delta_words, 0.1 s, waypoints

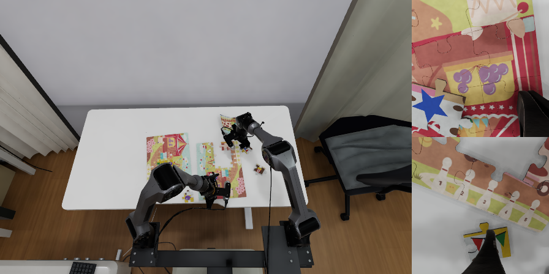R 149 1095 590, -1 100 3, -46 -3 88, 62. L 11 1128 318, 16 98 10, -12 12 -99, 0. Camera 1144, -2 87 50, 100 2 0

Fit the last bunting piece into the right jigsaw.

R right 35 down 15 near 5 tipnear 1 ccw 10 open 1 L left 4 down 12 near 2 tipnear 1 tipleft 1
